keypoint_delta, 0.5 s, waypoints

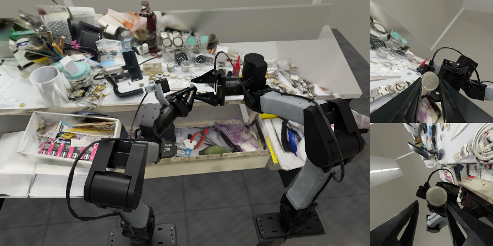R 35 532 580, -100 4 -3, 4 95 -31, 52. L 17 546 585, 64 -21 74, 49 -63 -60, 36. Camera 812, 0 77 64, 100 0 0

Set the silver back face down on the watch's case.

R498509507500506507500496506 L498492495495493501499483498
